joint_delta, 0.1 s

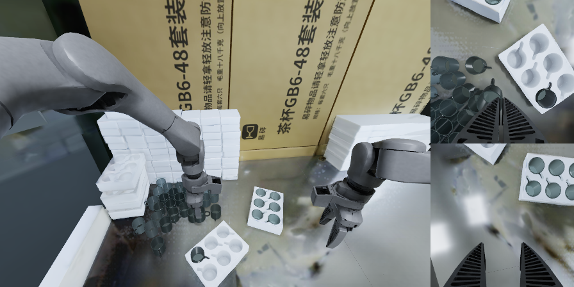R joints 41 -86 -114 -128 11 -53 58, 389 -359 182, 1 0 -100, 98 -21 1, 74. L joints -58 9 147 -88 -85 34 -21, 494 99 126, 2 -1 -100, -100 -9 -2, 5. Base. Camera 51 24 778, 84 1 -55, 1 -100 0

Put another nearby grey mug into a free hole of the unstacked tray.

R500500500500500500500499 L507420439497436552543495 B500500500
